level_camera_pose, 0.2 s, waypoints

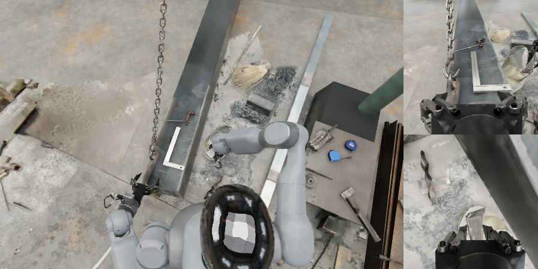R 54 1286 456, -10 98 18, -66 -20 73, 31. L -278 1141 287, 22 58 79, 96 1 -28, 97. Camera 1546, -1 91 41, 100 2 0
R514821364490598518434480573031 L431785322522558579596501472097

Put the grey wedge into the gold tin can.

R517815372492598520424481562000
